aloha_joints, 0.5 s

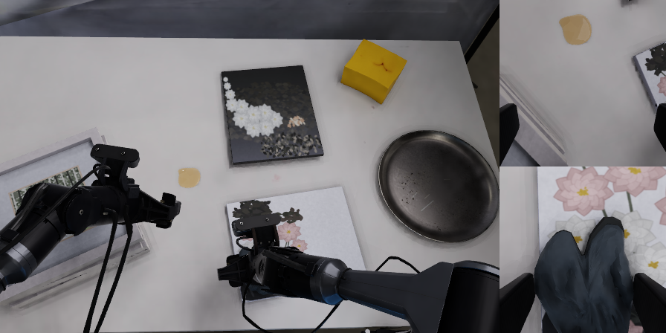R joints 70 97 -43 -18 32 72, 172 -54 36, 24 10 -96, 13 -99 -7, 73. L joints -27 77 -47 -15 40 2, 267 139 147, 34 -32 -88, -31 -93 22, 100. Camera 1 3 860, 42 -6 -91, -5 -100 4
[-0.472, 1.339, -0.820, -0.263, 0.690, 0.027, 1.00, 1.224, 1.694, -0.757, -0.322, 0.551, 1.259, 0.74]

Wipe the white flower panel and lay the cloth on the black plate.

[-0.472, 1.339, -0.820, -0.263, 0.690, 0.027, 1.00, 0.932, 1.528, -0.478, -0.300, 0.453, 0.956, 0.62]
